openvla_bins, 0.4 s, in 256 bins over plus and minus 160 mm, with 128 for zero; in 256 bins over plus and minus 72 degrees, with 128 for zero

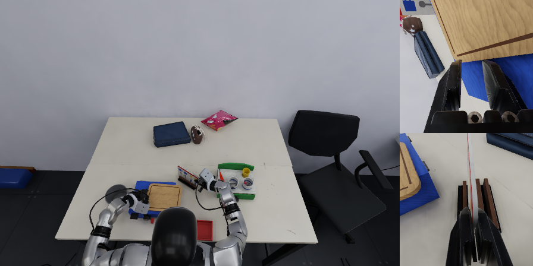R -18 241 1023, -76 -10 64, 55 -63 56, 4. L -259 289 957, 42 -6 90, -37 90 23, 24. Camera 1008, 1 -66 -75

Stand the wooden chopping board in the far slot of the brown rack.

128 126 127 129 128 128 0 128 128 128 128 128 128 74
